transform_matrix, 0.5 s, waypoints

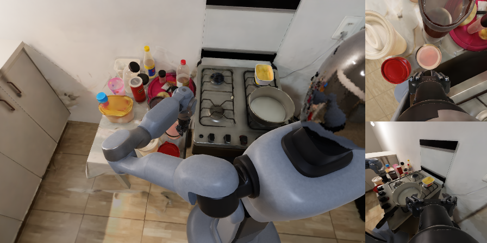R 303 -458 383, 75 31 -59, 39 -92 1, 102. L 430 148 65, -1 0 -100, 62 -79 -1, 28. Camera -106 342 1113, 49 -18 -85, -33 -94 0
right matrix: 0.539 0.388 0.747 0.303 0.234 -0.922 0.310 -0.458 0.809 0.008 -0.588 0.383; gripper: 0.102
left matrix: 0.788 0.616 -0.005 0.430 0.616 -0.788 0.004 0.148 -0.002 -0.006 -1.000 0.065; gripper: 0.028

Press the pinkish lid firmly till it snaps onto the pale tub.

left matrix: 0.787 0.617 0.002 0.436 0.617 -0.787 0.001 0.151 0.002 0.000 -1.000 0.067
